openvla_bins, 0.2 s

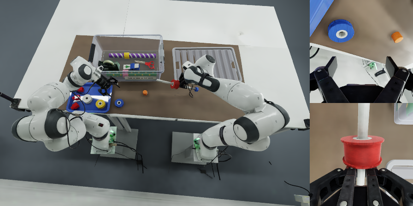R 179 -134 1187, -41 36 84, -4 -92 38, 16. L -294 -83 1169, 58 53 62, 67 -74 1, 87. Camera 1171, 1 -39 -92

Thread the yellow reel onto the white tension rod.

128 128 128 128 128 128 1 89 141 137 118 114 133 254
